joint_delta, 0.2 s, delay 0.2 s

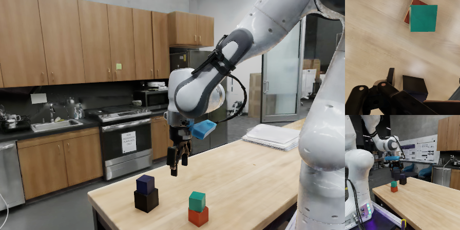R joints 3 -17 6 -154 4 142 -9, 404 66 173, 3 2 -100, -26 97 1, 89. Camera -61 650 521, 63 -75 -20, -77 -64 -3

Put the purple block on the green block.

R496687518731457434597500
